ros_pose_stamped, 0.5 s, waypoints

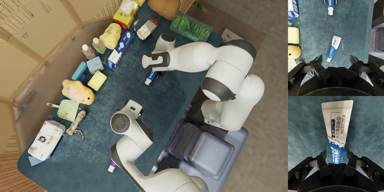R 432 -253 23, 0 37 -93, -100 0 0, 62. L 395 54 228, 1 -11 -99, -100 1 -1, 85. Camera 315 61 1283, 7 -13 -99, -86 -51 0
right_pose: {position: {x: 0.4324, y: -0.2530, z: 0.0232}, orientation: {x: -0.696, y: 0.693, z: 0.133, w: 0.134}}
right_gripper: {position: 0.0621}
left_pose: {position: {x: 0.3946, y: 0.0544, z: 0.2281}, orientation: {x: 0.704, y: -0.708, z: 0.041, w: 0.034}}
left_gripper: {position: 0.0849}

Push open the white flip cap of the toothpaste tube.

right_pose: {position: {x: 0.4324, y: -0.2530, z: 0.0231}, orientation: {x: -0.696, y: 0.692, z: 0.137, w: 0.135}}
right_gripper: {position: 0.0182}
left_pose: {position: {x: 0.3946, y: 0.0544, z: 0.2281}, orientation: {x: 0.704, y: -0.708, z: 0.042, w: 0.034}}
